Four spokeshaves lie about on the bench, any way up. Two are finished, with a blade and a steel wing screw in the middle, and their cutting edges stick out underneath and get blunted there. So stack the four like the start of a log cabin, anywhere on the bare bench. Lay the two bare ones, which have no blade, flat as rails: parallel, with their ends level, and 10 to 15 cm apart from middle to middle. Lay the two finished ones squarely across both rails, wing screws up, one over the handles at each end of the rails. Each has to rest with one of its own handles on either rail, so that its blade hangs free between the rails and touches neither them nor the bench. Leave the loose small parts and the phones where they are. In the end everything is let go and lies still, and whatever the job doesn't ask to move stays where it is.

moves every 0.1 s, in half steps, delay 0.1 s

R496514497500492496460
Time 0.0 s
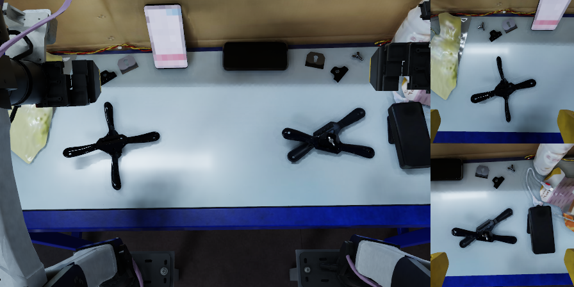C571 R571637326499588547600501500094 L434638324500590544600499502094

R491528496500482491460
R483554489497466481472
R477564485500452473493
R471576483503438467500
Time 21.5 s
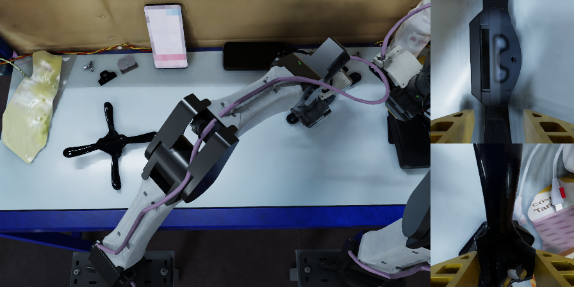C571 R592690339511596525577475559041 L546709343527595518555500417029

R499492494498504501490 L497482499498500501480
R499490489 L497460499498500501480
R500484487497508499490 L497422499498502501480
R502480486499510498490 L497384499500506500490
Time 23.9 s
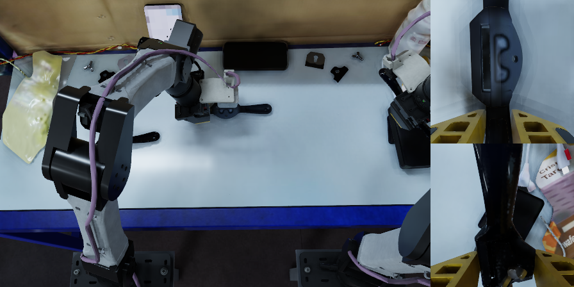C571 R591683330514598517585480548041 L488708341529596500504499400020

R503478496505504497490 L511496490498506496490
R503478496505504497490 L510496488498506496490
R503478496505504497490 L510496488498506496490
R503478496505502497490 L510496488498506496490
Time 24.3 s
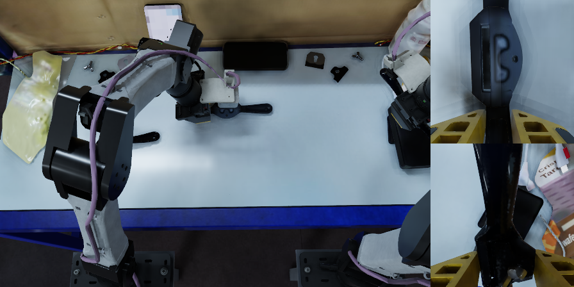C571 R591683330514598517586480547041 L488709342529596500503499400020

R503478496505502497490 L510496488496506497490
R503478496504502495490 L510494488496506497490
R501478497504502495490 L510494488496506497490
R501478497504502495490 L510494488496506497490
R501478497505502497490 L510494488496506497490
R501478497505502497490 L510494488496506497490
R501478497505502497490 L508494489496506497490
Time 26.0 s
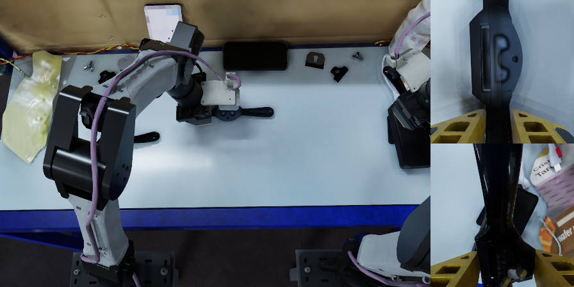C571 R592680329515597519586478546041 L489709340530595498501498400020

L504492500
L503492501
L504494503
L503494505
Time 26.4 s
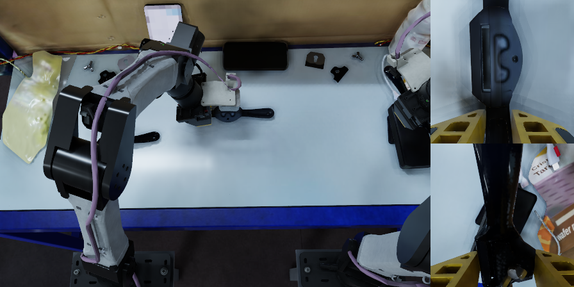C571 R592680329516597519586477546041 L489709340530595497501497400020

L503494505
L503494505
L503494505504500498524
L503494505504498498524
L503494505504498498521
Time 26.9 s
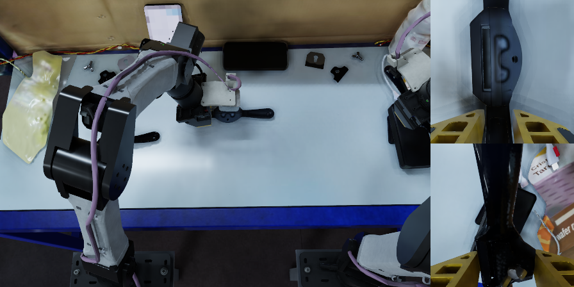C571 R592680329516597519586477545041 L489709340530595497500497400032

L501494506
L501494506
L501494506
L501494506
L494478505
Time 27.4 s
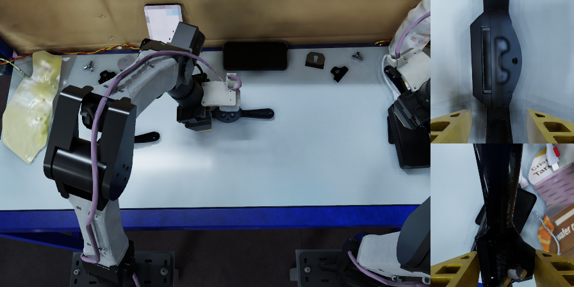C571 R592680329516597519586477546041 L489709340530595497500497400043

L488460504
L469430500496496506500
L456404498490492516500
L415416483480486531500
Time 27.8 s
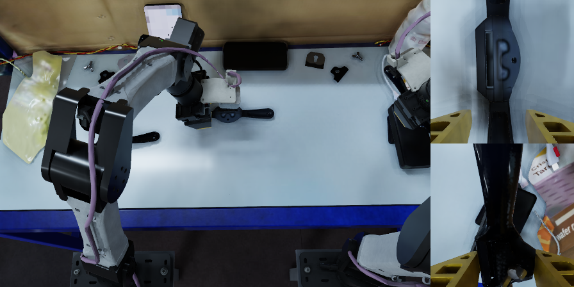C571 R592680329516597519586477546041 L489704340530595497501497400043

L378442459469482545500
L347474432459478557500
L335488423453476562500
L346488428456478558500
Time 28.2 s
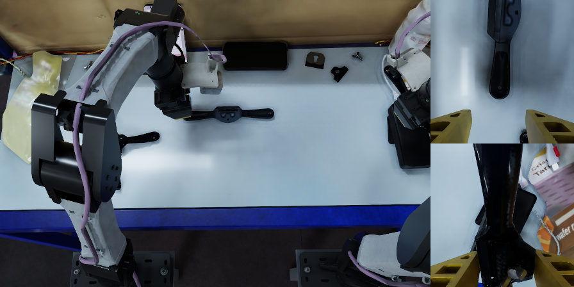C571 R592680329516597519586477546041 L472694338513598488514486402043

L359488435461482556500
L389502445465486547500
L413516448468490539500
L441524458476494528500
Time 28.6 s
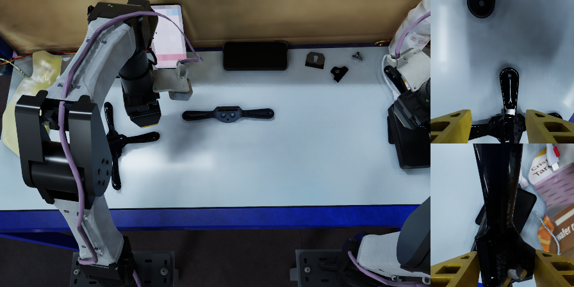C571 R592680329516597519586477546041 L457692333496597477525479406043

L459526465481498521500
L470522468483500515500
L477516476488500511500
L480512483489500510500
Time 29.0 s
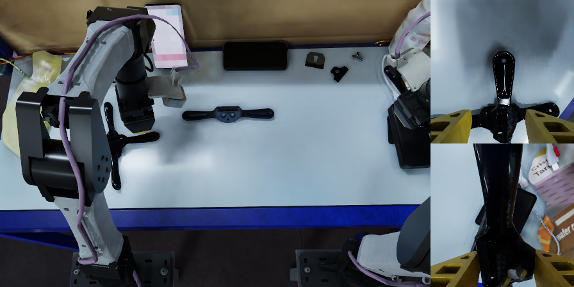C571 R592680329516597519586477546041 L453694330491596472528476407043

L480512483489500510500
L480510483489500510500
L480510483489500510500
L480510483488500508500
L480510483488498508500
L482510482488498508500
L482510482488500508500
L483510484488500508500
L482510482488500508500
L483510484488500508500
L483510484488500508500
L483510484488500508500
L483510484488500508500
L482510482488500508500
L483508484490500507500
L486504487492500506500
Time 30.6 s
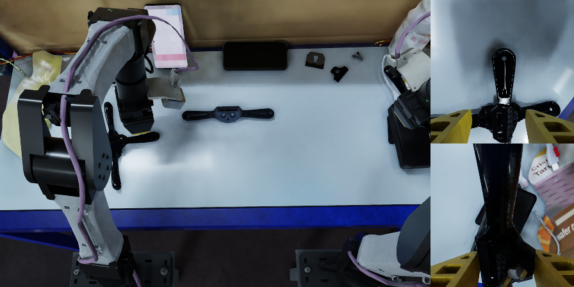C571 R592680329516597519586477546041 L452695330489595471528475407043

L490502485494500505500
L491502487493500504500
L493502486493500504500
L493502486493500504500
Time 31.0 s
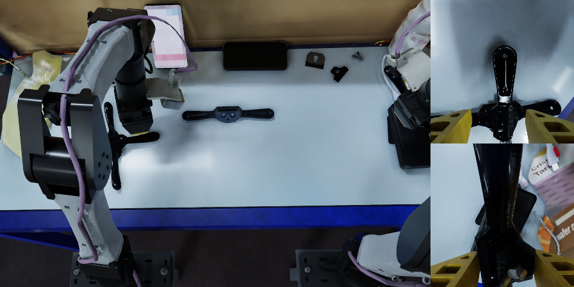C571 R592680329516597519586477546041 L452695330488595470529475408043

L493502486493500504500
L493502486493500504500
L492508484493500504500
L492514484495498503500
L495518485
L495520491
L496520497
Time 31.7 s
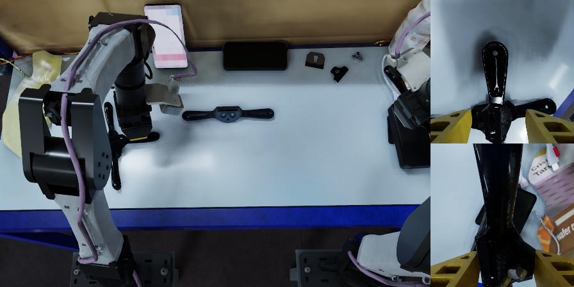C571 R592680329516597519586477546041 L451697326487593466529471409043

L496520502
L497518504
L496514506
L496514506
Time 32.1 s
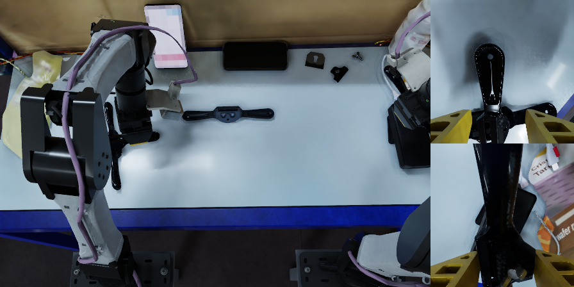C571 R592680329516597519586477546041 L451700325487593465529470409043

L496514506
L497516504
L497518504
L497518504
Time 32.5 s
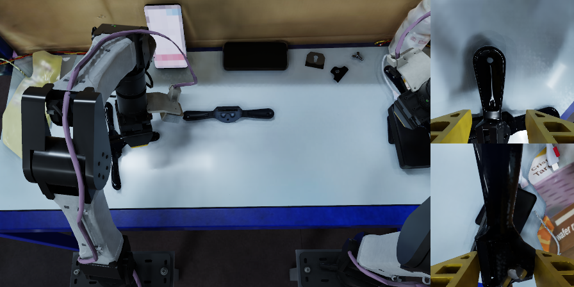C571 R592680329516597519586477546041 L450702324487593465530470409043

L496518505
L496518505
L496520505
L496518506
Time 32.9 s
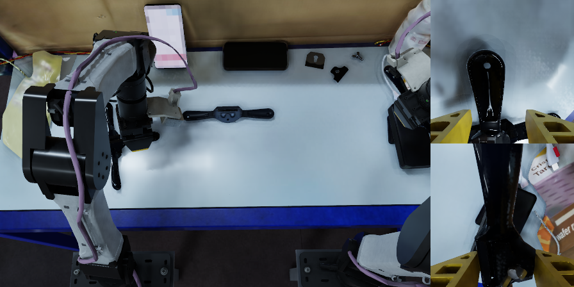C571 R592680329516597519586477546041 L450705323487593465530470409043

L496518506
L496518506
L496514506
L497508508
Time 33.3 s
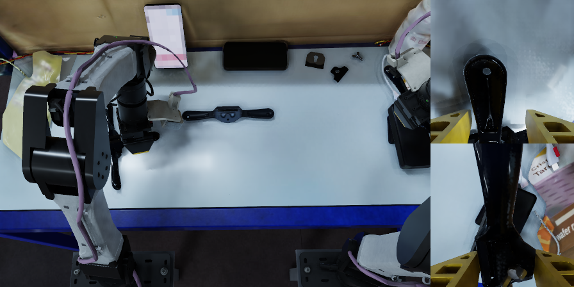C571 R592680329516597519586477546041 L450707322487593466530471409043

L497506508
L499504507
L498504505
L498504505
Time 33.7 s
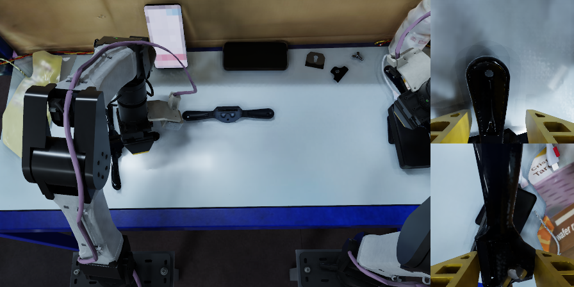C571 R592680329516597519586477546041 L450708323487593467530472409043

L498504505
L498504505
L498504505
L498502505
L499502503
L499502503
hold
L499502503
L499502503
hold
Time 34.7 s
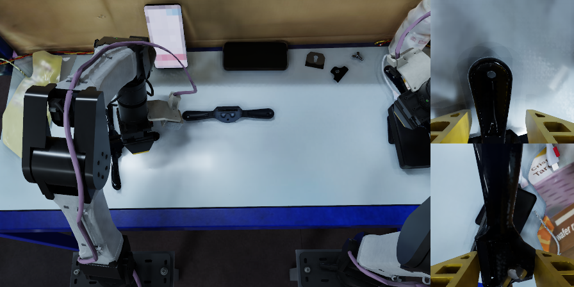C571 R592680329516597519586477546041 L450708323487594467530472409043

hold
hold
hold
L498500501500500500460
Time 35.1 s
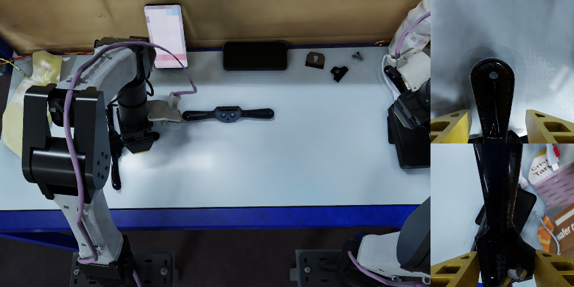C571 R592680329516597519586477546041 L450708323487594468530473409043

L500500500500502500460
L500500500500502500477
L500498500500502500479
L500498500500502500479
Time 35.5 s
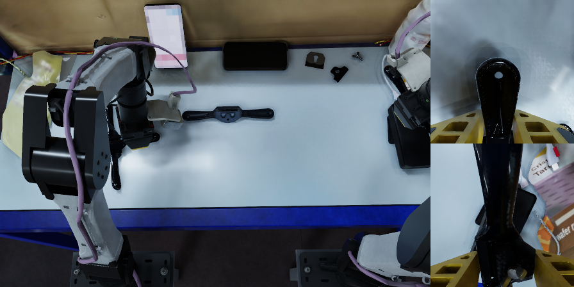C571 R592680329516597519586477546041 L449708323487594468530473409022

L500500500500500500479
L500476500
L500454500
L522424495504504498490
L544394489507508496490
L595406474514514493490
L639430460517516489490
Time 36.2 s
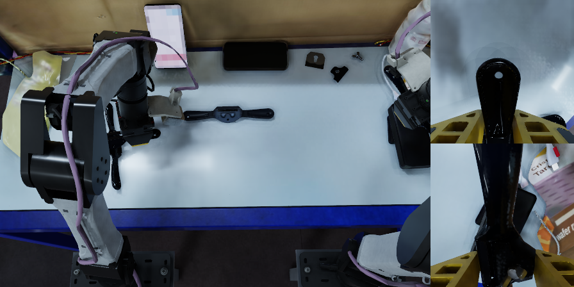C571 R592680329516597519586477546041 L452702324486595471527475407022

L668460450516516487490
L670482447513510486490
L668488455518506486490
L668486464523504484490
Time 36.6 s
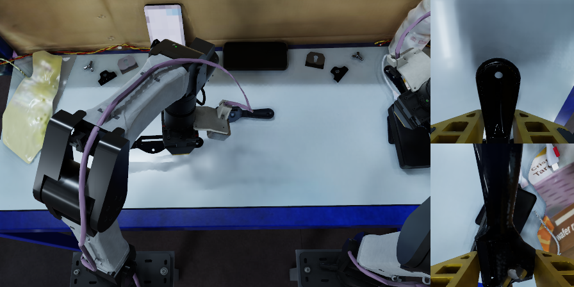C571 R592680329516597519586477546041 L478697317486597480511482402022

L670486467525504483490
L675488474524504481490
L646512486522500482490
L613540496519500484490
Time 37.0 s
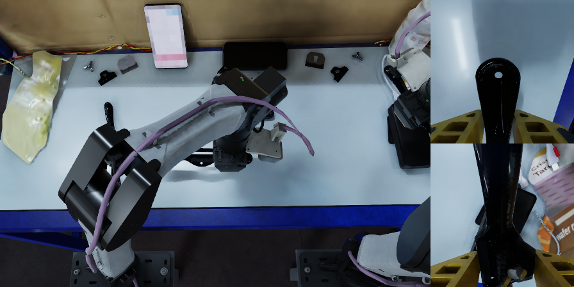C571 R592680329516597519586477546041 L503698309490599492500492400022

L564552501512496489490
L532554510509494491490
L519542511507494492490
L518528509505496493490
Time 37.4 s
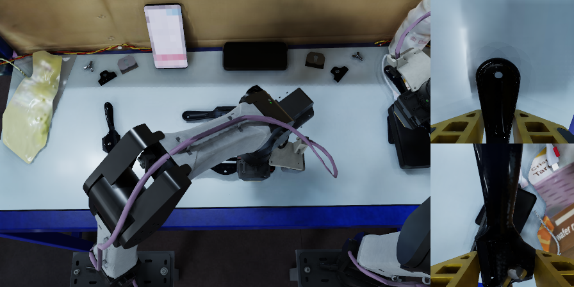C571 R592680329516597519586477546041 L512706307493600496499496400022

L519514511506496495490
L518508509506498495490
L513504507504498495490
L511500503
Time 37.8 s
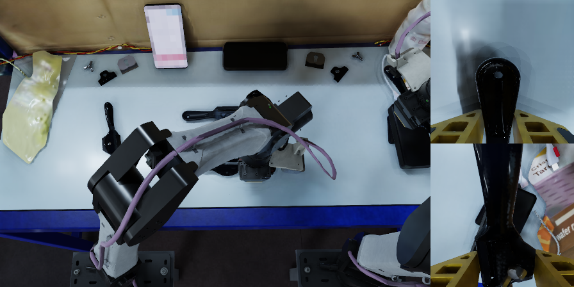C571 R592680329516597519586477546041 L513710308495600497500497400022

L511498503
L510498502
L508498503
L508498503
L508498503
L508498503
L508498503
L508498503
L507496501
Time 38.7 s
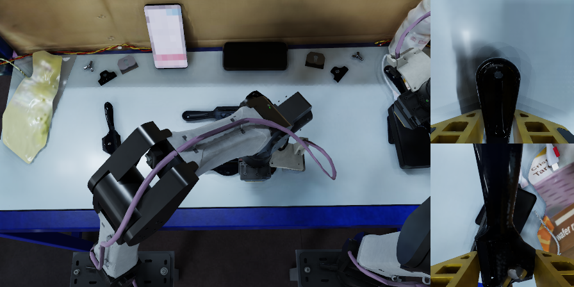C571 R592680329516597519586477546041 L513710308496600497500497400022

L505496502
L505496502
L505496502
L504496503
L504496503
L504496503
L505496502
L504496503
L504496503
L504496503
L505496502
L505496502
L504496503
L504496503
R487504497500502500490 L504496503502500499523
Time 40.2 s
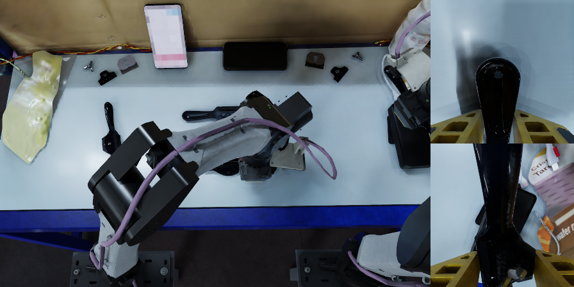C571 R592680329516597519586477546041 L514710308496600498501498400022

R474506498498506501490 L504496503502500499523
R450512494498510501490 L504474503502500499520
R434518489496516502490 L504452503
R418526481494522501490 L492422502501484497500
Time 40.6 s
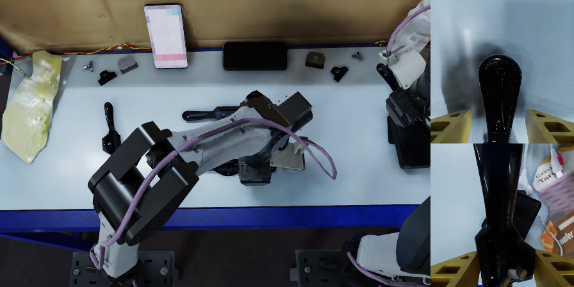C571 R587680330516597519586477546041 L513709309495600498501498400043

R411528480492528502490 L479398502500466496500
R409532477491532500490 L436410499499444494500
R412532473491536500490 L400434497498428492500
R416534471490538498490 L371464494495418494500
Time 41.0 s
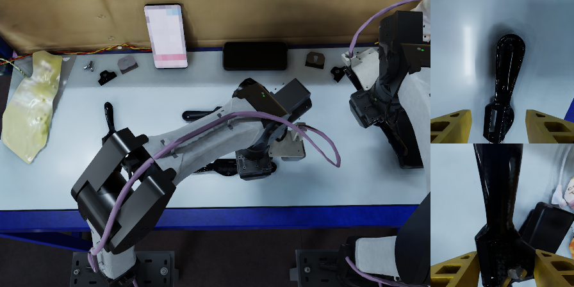C571 R570682330516597518588478541041 L510698310498600499518500402043

R418536472487540497490 L365484486492414493500
R419540474487540497490 L376490489494416492500
R419544474485540497490 L382488493496416488500
R419536478487538496490 L386486497498416487500
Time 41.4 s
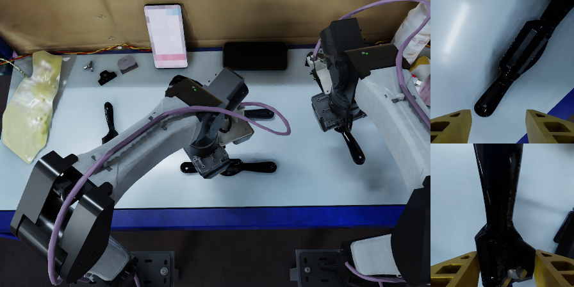C571 R554686328516598513593480531041 L486696310499600496559497419043

R419530483490538494490 L385488498498418487500
R418528485492538493490 L385490496498418487500
R419528483490538494490 L385492494496420488500
R421530482489536492490 L385492491496422488500
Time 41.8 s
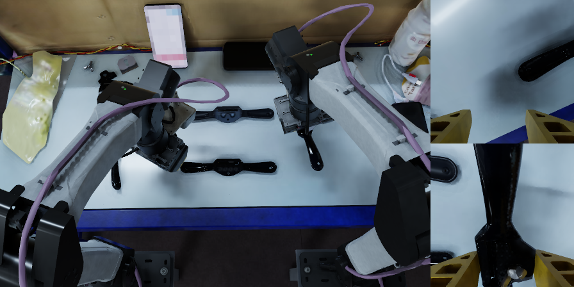C571 R537690327517598509596482521041 L465694311505600497589495454043

R422530479487536493490 L385492491496422488500
R432536476487534493490 L398492489497430490500
R443540475487532493490 L410492490497438490500
R472546476487526493490 L437502492500452491500
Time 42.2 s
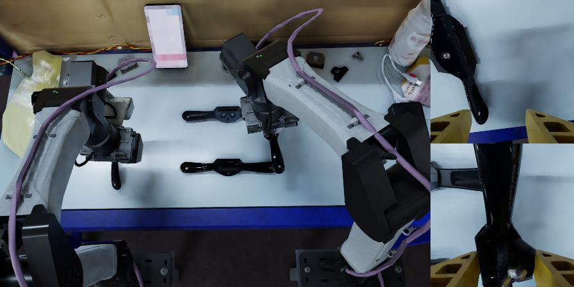C571 R522694327517598505598482509041 L444693311508600499600492497043

R494550479489520492490 L456510493500462491500
R507542483489514492490 L483518497501478493500
R512540485491510491490 L500524500501490493500
R516534483491508491490 L506518504502496495500
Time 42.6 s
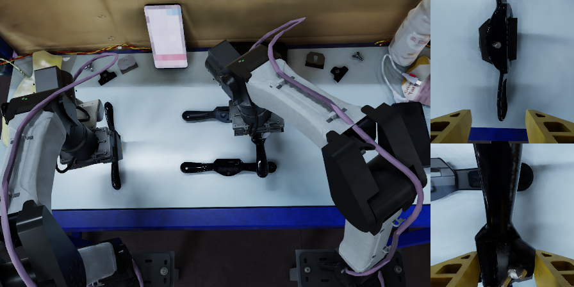C571 R517698326517599503599483502041 L436695309510599500598490516043

R518530482491506491490 L507510505
R520526481489504492490 L505504506
R520524481488504490490 L506504504
R520524481488504490490 L505504502
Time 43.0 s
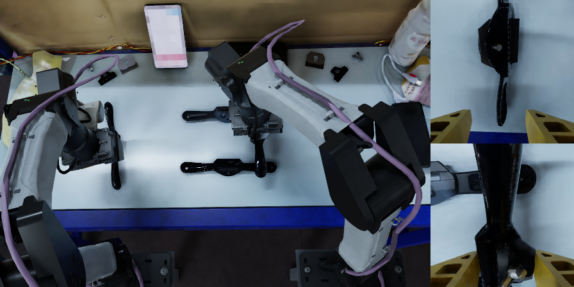C571 R517699326516599503599484501041 L436696310511599500598490517043

R519524479488502490490 L507504501
R519524479488502490490 L506504499
R519524479488502490490 L506504499
R520524481488504490490 L506504499
R520524481488504490490 L506502499
R518520482490502489490 L507502501
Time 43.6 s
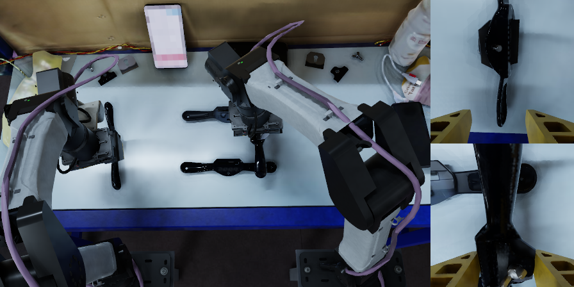C571 R517699326517599503599483501041 L436696310511599500598489517043

R516516483491502491490 L504502500
R516514483492502493490 L504502500
R519514484492502493490
R516514483492502493490
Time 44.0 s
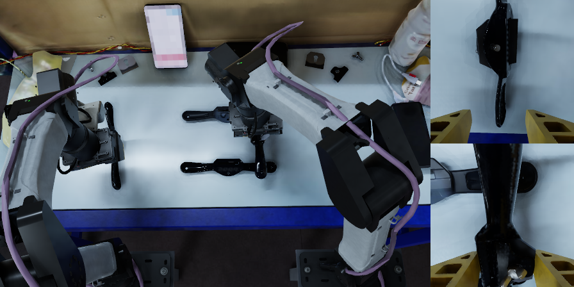C571 R517700326517598502598483501041 L436696310511599500598489517043

R515512486492502493490
R513510486492502493490
R513512486492502493490
R513510486492502493490
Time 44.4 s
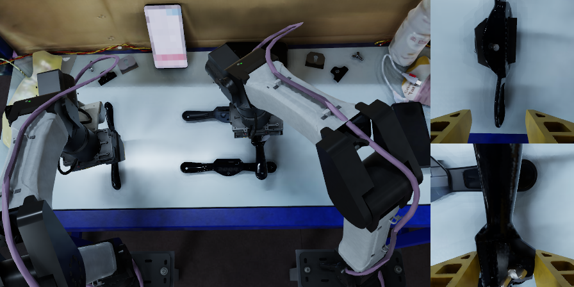C571 R517700326518598502598482501041 L437697310512599500598488517043

R513510486492502493490
R513512486492502493490
R513510486492502493490
R513512486492502493490
R513512486492502493490
R513510486492502493490
R512512485494502492490 L498504501500500496485
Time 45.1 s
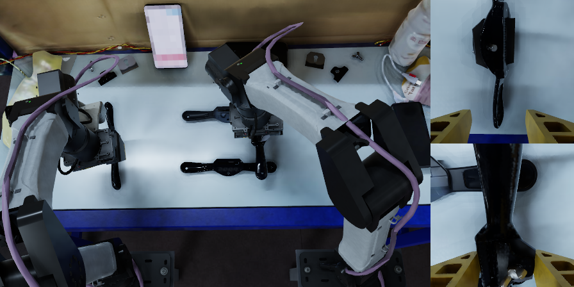C571 R517700326518598502598482501041 L437697310513599501598488517043

R512514485494502492490 L498510501500500491485
R512516485494502492490 L499516503500502487491
R513518486495502489490 L501522502499504485500
R513520486495502489490 L502524504498506483500
